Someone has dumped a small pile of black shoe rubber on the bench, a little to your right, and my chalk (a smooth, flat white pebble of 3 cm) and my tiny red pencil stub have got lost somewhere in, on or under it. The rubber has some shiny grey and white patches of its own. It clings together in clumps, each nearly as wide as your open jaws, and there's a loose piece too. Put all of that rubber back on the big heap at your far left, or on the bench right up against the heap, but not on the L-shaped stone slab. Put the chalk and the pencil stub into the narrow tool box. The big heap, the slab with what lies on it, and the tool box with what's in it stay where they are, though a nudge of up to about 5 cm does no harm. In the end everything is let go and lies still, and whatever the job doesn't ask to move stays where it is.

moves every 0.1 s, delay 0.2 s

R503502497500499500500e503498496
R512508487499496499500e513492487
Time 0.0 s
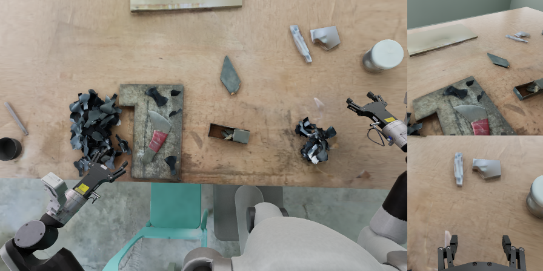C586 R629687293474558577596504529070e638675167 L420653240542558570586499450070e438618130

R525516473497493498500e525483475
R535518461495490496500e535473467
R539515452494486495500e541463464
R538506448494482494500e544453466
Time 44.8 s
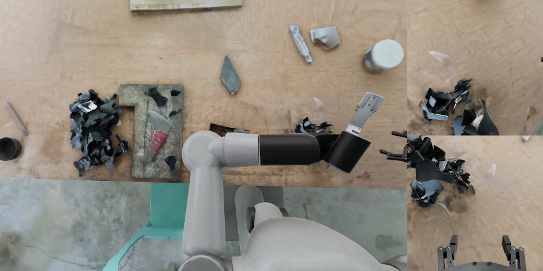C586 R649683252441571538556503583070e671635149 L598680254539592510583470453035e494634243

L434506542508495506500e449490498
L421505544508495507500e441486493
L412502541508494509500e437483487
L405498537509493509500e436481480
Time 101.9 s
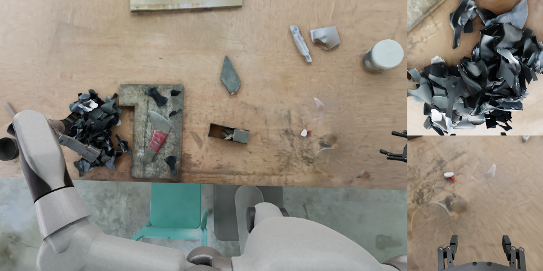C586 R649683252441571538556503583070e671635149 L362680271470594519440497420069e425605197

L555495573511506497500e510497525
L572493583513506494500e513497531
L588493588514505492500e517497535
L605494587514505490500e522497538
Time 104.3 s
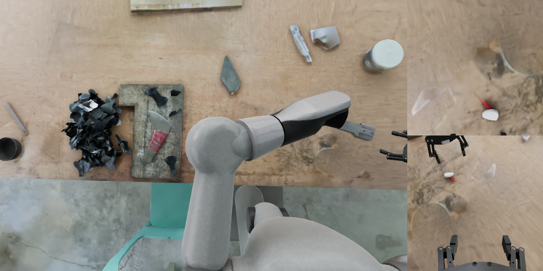C586 R649683252441571538556503583070e671635149 L589703266521598495470502405069e506607247

L501501496
hold
hold
hold
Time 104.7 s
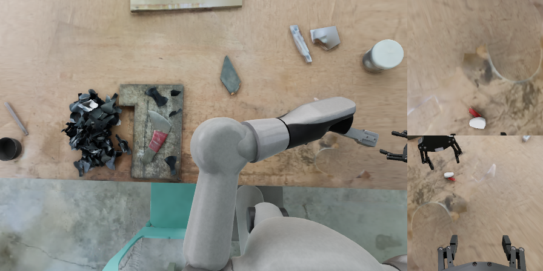C586 R649683252441571538556503583070e671635149 L590703263520598494469500405069e508607247

hold
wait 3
L501506500500500500479
L502512500500500500479
L501516500500500500485
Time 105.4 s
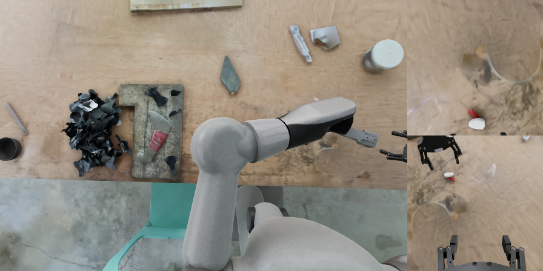C586 R649683252441571538556503583070e671635149 L590704263520598493469500405063e509608246

L501516500
L501514500e500519499
L502511499e499519499
L502510497
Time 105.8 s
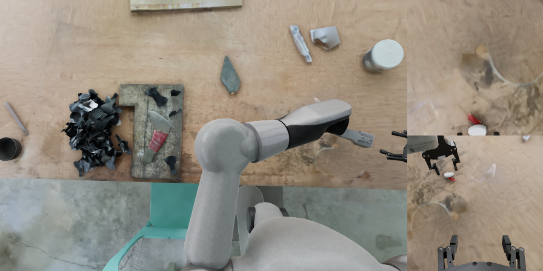C586 R649683252441571538556503583070e671635149 L591710263519598494468501405048e510612246

L501509500
L501509500
L501506500500500500488
L501503500500500500488
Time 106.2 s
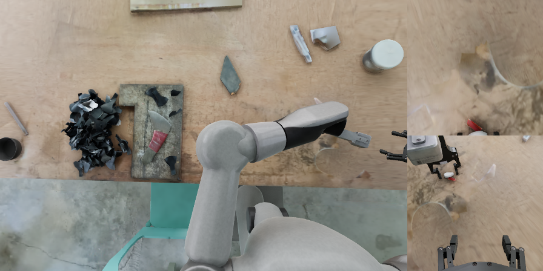C586 R649683252441571538556503583070e671635149 L592714262520598494469500405048e510617246

L500501500500500500460
L500501500499500500463
L499500500500500500471e497508499
L500500501500499500471e497507500
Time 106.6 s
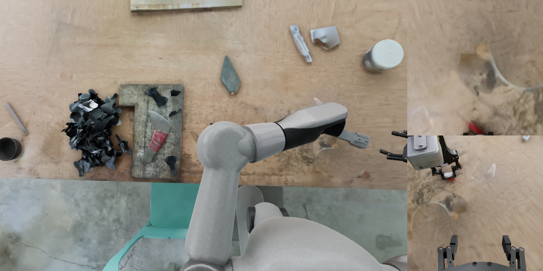C586 R649683252441571538556503583070e671635149 L592714262520598493468500405030e510619245

L498495498499499500471
L497488501
L497484503
L497484503
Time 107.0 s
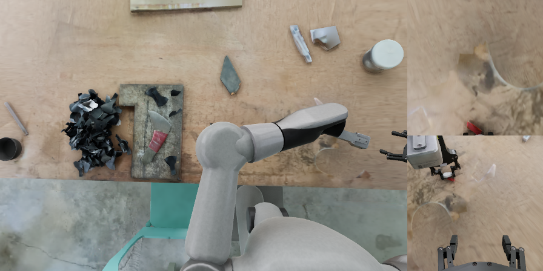C586 R649683252441571538556503583070e671635149 L592713261520598493469500405030e509619246

L497484502
L498488502
L498488503e494501501
L497486502e493500501
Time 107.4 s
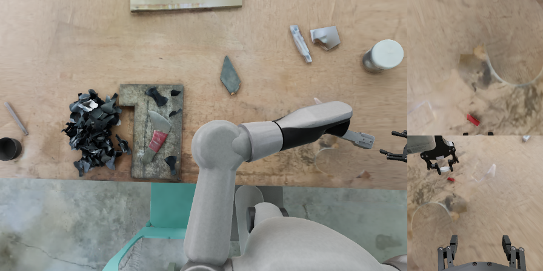C586 R649683252441571538556503583070e671635149 L591707262520598493469500405030e507616246

L498485501
L498484502
L497484503
L498488503
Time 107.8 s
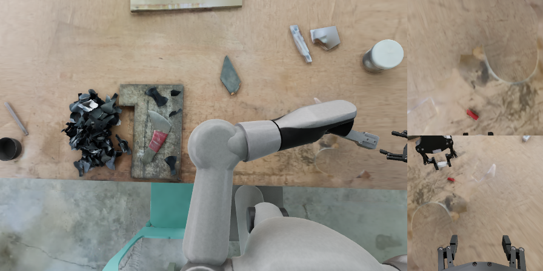C586 R649683252441571538556503583070e671635149 L590702261520598493469500405030e505614247

L499494503
L499498502
L499499502
L499499502
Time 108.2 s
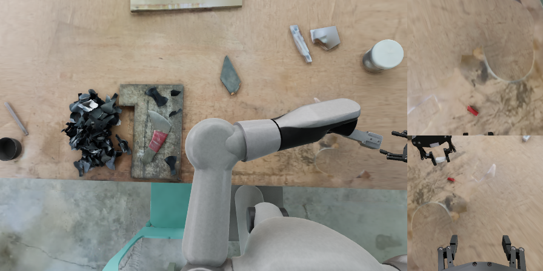C586 R649683252441571538556503583070e671635149 L590699262520598493469500405030e504612247

hold
hold
hold
hold
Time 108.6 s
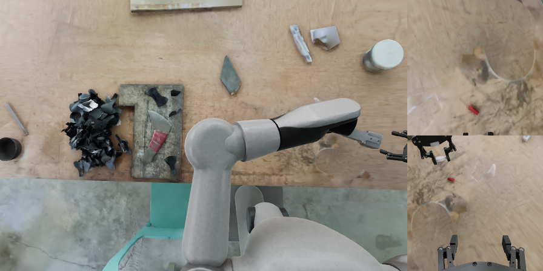C586 R649683252441571538556503583070e671635149 L589699262520598494469500405030e504613247

L499500502e499500500
L496500506502503499490e495499501
L492499513504506498490e489497501
L485499518506508497490e483496502
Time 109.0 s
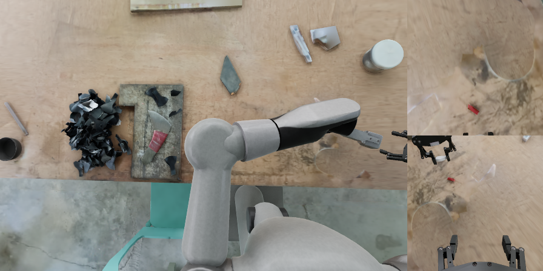C586 R649683252441571538556503583070e671635149 L589699263520598494467501405030e502612247

L480499522507510497490e477494502
L475499524508513497490e473493501
L470498523509515498490e469493500
L464498522509517499490e465492498
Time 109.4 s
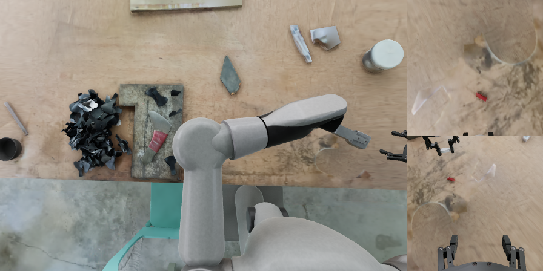C586 R649683252441571538556503583070e671635149 L582699271525597500453512413030e494611248

L459498518509519499490e463491496
L454498514508521500490e460490494
L449499509508522502490e460490491
L446499504507522504490e460491489
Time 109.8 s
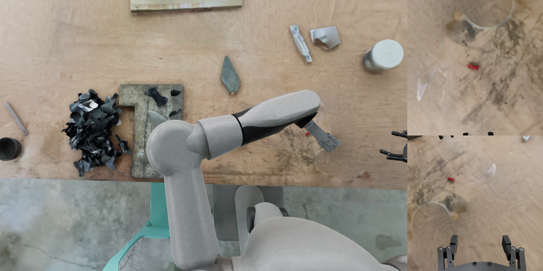C586 R649683252441571538556503583070e671635149 L567698278527596505430523432030e480608246

L443500498505523505490e460492486
L441501494504523506490e461492483
L439502490504522507490e462492481
L440501487503522508490e464493480
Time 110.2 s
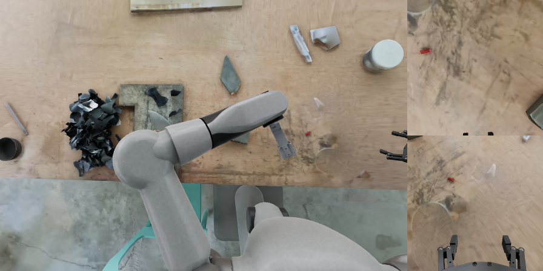C586 R649683252441571538556503583070e671635149 L544699277522597505410522463030e464605241

L441501485501521508490e467494479
L445501485501519508490e471495479
L448501484500516508490e474496479
L454500484500515507490e478497481
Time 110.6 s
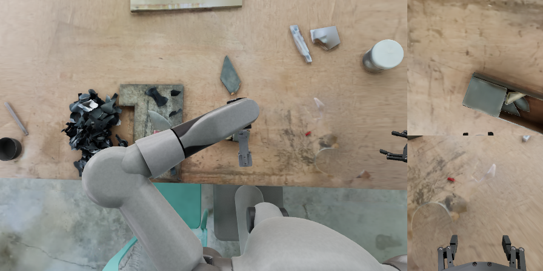C586 R649683252441571538556503583070e671635149 L520699271512599502401512495030e451603233

L461500487500513507490e482498483
L469499489499510506490e486499486
L478499492499507504490e490499490
L487499496500504502490e494498493
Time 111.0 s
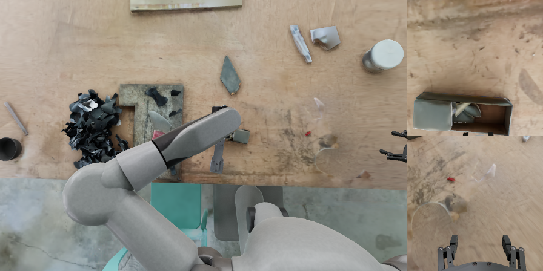C586 R649683252441571538556503583070e671635149 L503700265502600500401502514030e443602226

L495500498e497499497
hold
hold
hold
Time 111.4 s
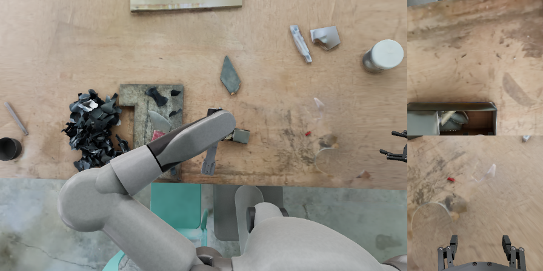C586 R649683252441571538556503583070e671635149 L500700264500600500402500518030e441602224

hold
L500506500
L500512500
L499515499
L500515499
L500516499
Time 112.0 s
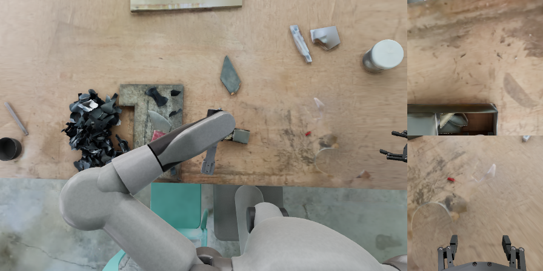C586 R649683252441571538556503583070e671635149 L500703264500600500402500518030e441603225

L501515499
L501513499
L500507500500500500514
L500503500500500500508
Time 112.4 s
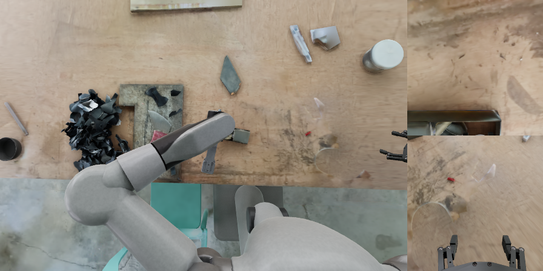C586 R649683252441571538556503583070e671635149 L500708264500600500402500518030e442606226

L500501500500499500506
hold
hold
hold
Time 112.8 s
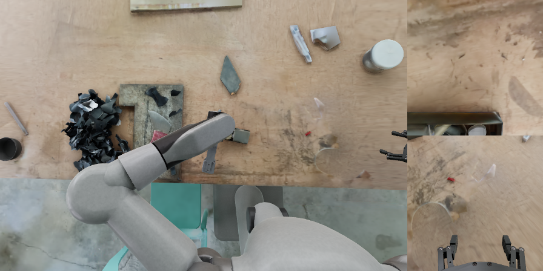C586 R649683252441571538556503583070e671635149 L500709264500600501402500518038e442606226

L500494500
L500488500
L500484501
L501486502
L501485502
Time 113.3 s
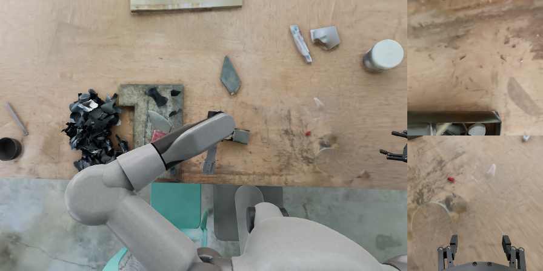C586 R649683252441571538556503583070e671635149 L500706263500600500401500517038e442605225

L501484502
L501483502
L500485502
L500491502e501491500
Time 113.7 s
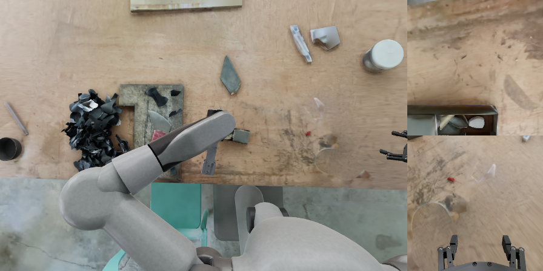C586 R649683252441571538556503583070e671635149 L500700264500600500401500517038e441602224

L501496502e502493501
L501499501
hold
hold
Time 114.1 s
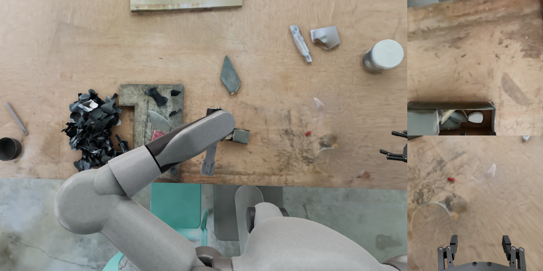C586 R649683252441571538556503583070e671635149 L500698264500600500401500517038e441600224

hold
L508496502501502500500e504497504
L525487507503507499500e514491513
L546477511505512499500e527483522
L563469511507516499500e539476528
L572466506508519500500e548472528
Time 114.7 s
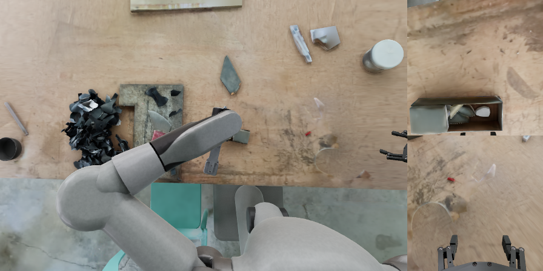C586 R649683252441571538556503583070e671635149 L509694266501600503403500525038e448596229

L571467498507519501500e552470524
L563473491506518502500e550472517
L549480490506514502500e541477510
L530488492504509501500e526485504
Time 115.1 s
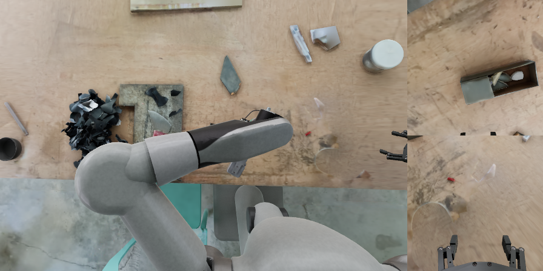C586 R649683252441571538556503583070e671635149 L537682266502599512413496549038e464586237

L512495496501504500500e511493501
L503498499
hold
hold
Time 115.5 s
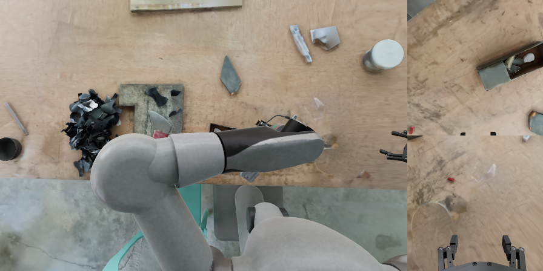C586 R649683252441571538556503583070e671635149 L544679264502599515417493555038e473582240

hold
L506503502500502500500e505503503
L522513507501505499500e519511510
L545527510502510497500e535524517
L564538507502515496500e548536520
L577543498501517495500e557545517
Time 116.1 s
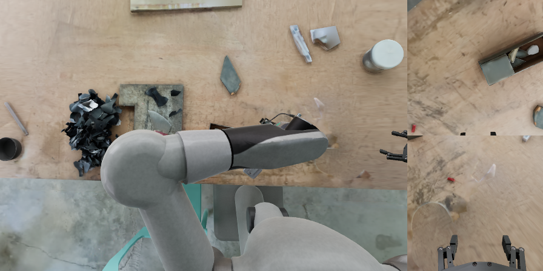C586 R649683252441571538556503583070e671635149 L553683268505598518421493561038e481587243

L582543487500517494500e559548510
L578539478499515494500e554546502
L564530475498512495500e544538497
L541519480498507496500e527524496
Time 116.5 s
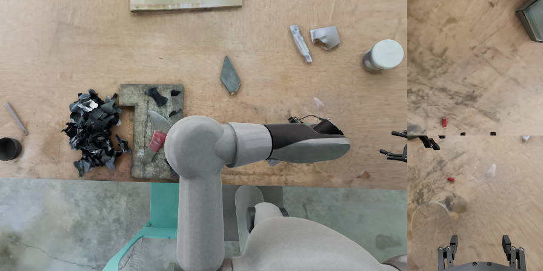C586 R649683252441571538556503583070e671635149 L585699266517597518438497578038e500601247

L517508491499503498500e511510498
L504502498
hold
hold
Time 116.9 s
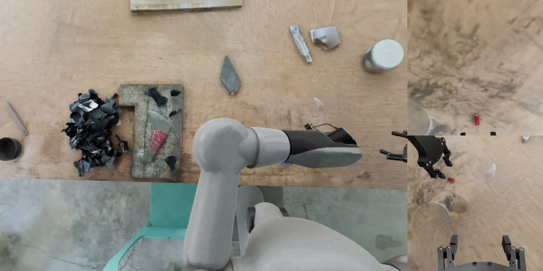C586 R649683252441571538556503583070e671635149 L595704261521597515443500582038e509609246

hold
L501506500500500500487
L502512501500500500487
L503515502500500500492
L503515502e500526498
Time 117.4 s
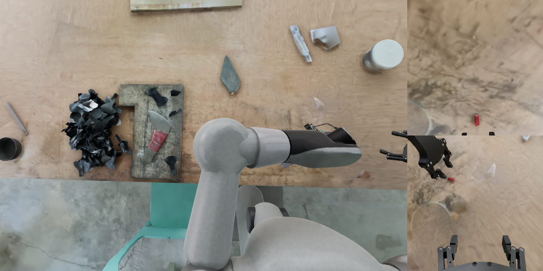C586 R649683252441571538556503583070e671635149 L595706261522596515443500582027e509611246

L503514500e499526497
L502512499
L501509502
L502508501
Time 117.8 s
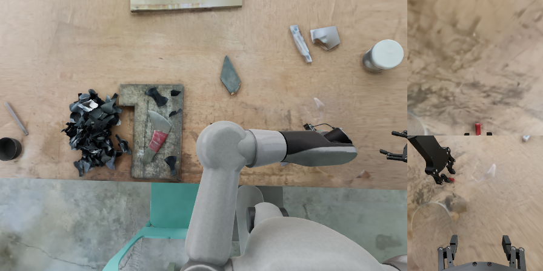C586 R649683252441571538556503583070e671635149 L596712262521596515443500582026e510619245

L502508500e499518496
L501506499499499500488
L500505500499499500487
L500502501500499500478
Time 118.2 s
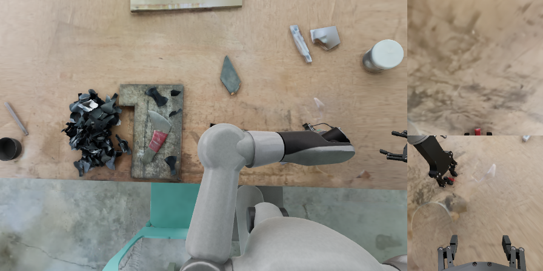C586 R649683252441571538556503583070e671635149 L597714262521597515443500582023e510623244

L500502500500500500485e498511498
L500501500500500500494e497511498
L499502500499499500493
L498495501500499500493
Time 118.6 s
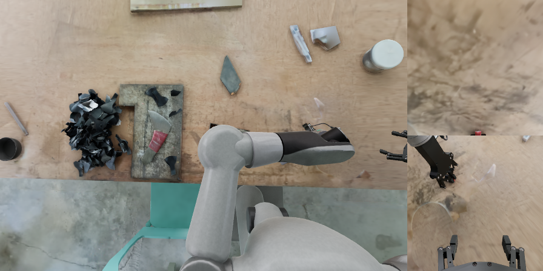C586 R649683252441571538556503583070e671635149 L597715262521596515443500582008e510626244

L497489501
L497485501
L497484502
L497484502
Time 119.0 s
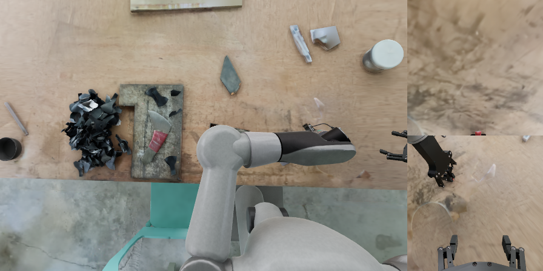C586 R649683252441571538556503583070e671635149 L597712262521597515443500582008e509625244

L497487503
L497488503
L497486502e495498501
L497484502e494497502
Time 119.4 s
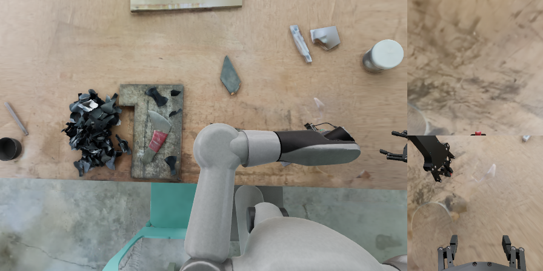C586 R649683252441571538556503583070e671635149 L596707262521597515443500582008e507623245

L497485500
L497485501
L498487502
L498493502
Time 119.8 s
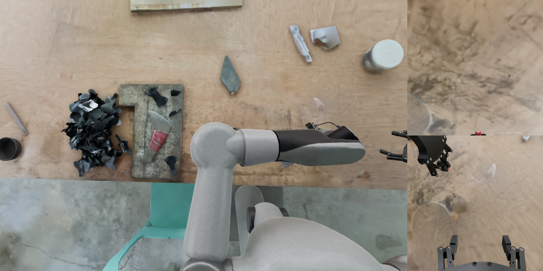C586 R649683252441571538556503583070e671635149 L595701262521597515443500582008e505621246

L498498502
L499499502
L499499502
L499499502
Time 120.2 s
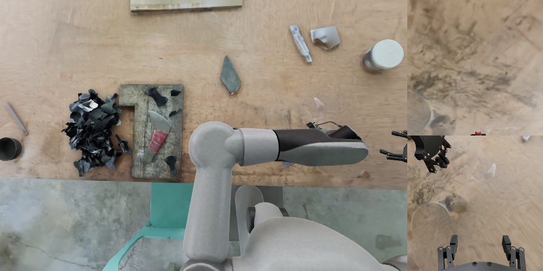C586 R649683252441571538556503583070e671635149 L595699263521596515443500582008e504620246

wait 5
L494501503e497499501
L479503511500497502494e487496502
L456506520500494505494e474492504
L436507527499491507494e460488503
L418507530499489507494e449484501
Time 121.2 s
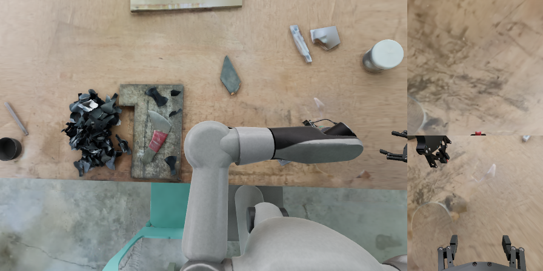C586 R649683252441571538556503583070e671635149 L586700266518597516439498580008e497618247

L405505527498487507494e440481496
L398503519497484507494e436480489
L397501510496483506494e435479482
L401499499495482505494e437480475
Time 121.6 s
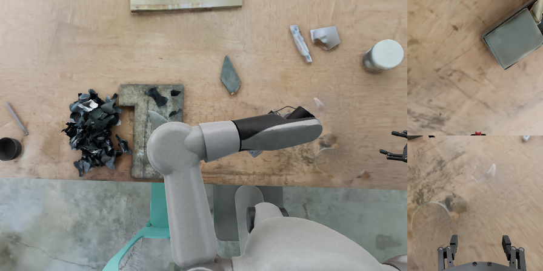C586 R649683252441571538556503583070e671635149 L550702276505599514426494567008e476611244

L410497489494482503494e440482470
L422496481494483501494e446486466
L436497477494485499494e454489465
L451498477495487499494e464492468
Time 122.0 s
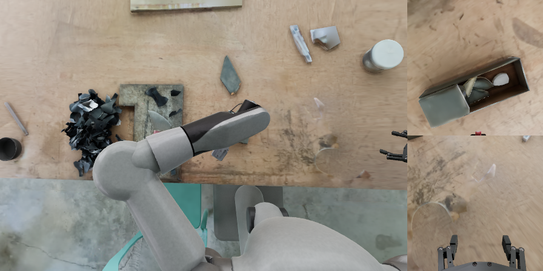C586 R649683252441571538556503583070e671635149 L513701273498600506412496547008e453604235

L467498480496490499494e475495475
L482499487498494499494e485497484
L493500494e494499493
L499500498
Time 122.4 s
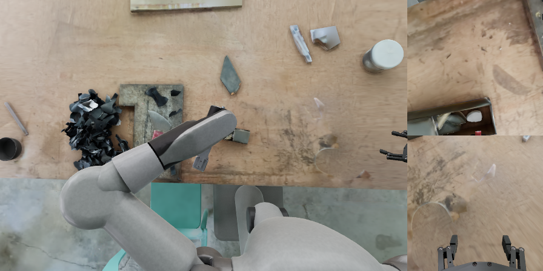C586 R649683252441571538556503583070e671635149 L498700265500600500406500534008e441602225

hold
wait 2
L500507499
L500513499
L500516498
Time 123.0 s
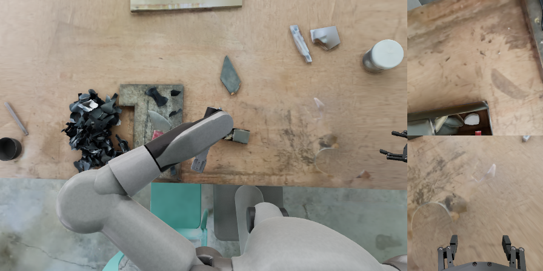C586 R649683252441571538556503583070e671635149 L498701265500600501406500534008e440602224

L501516498
L500517498
L500517498
L500517498
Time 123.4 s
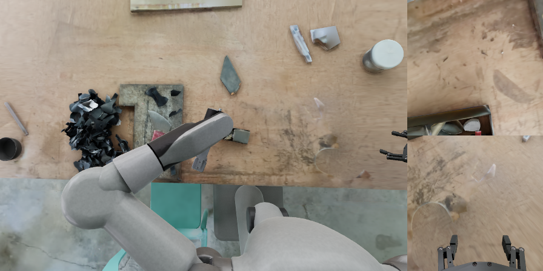C586 R649683252441571538556503583070e671635149 L498707265500600501406500534008e441605225

L500512499
L500506498499501500514
L500503499500501500508
L500502499500500500505
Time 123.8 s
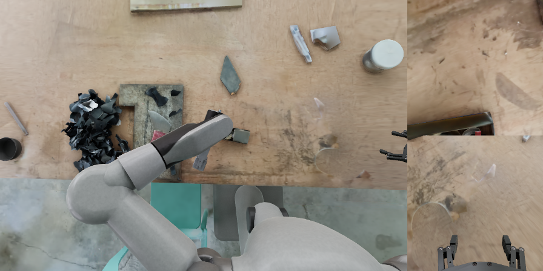C586 R649683252441571538556503583070e671635149 L498711265500600500406500534009e442607226

hold
hold
hold
L500495499
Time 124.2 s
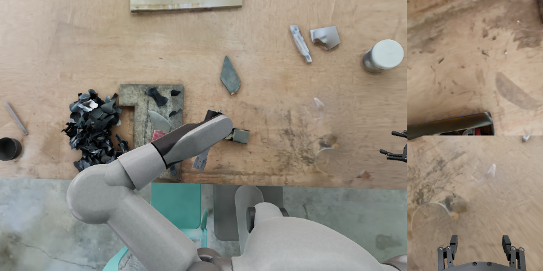C586 R649683252441571538556503583070e671635149 L498711265500600500406500534015e442607225

L500488499
L500484502
L500484503
L500484502
L500483502
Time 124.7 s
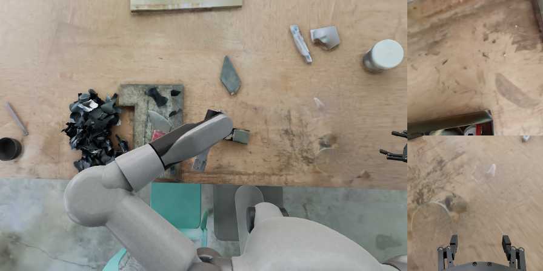C586 R649683252441571538556503583070e671635149 L498707264500600499406500534015e441605225

L500486502
L500486503501500500540
L499485502501500500540
L499483502501501500540
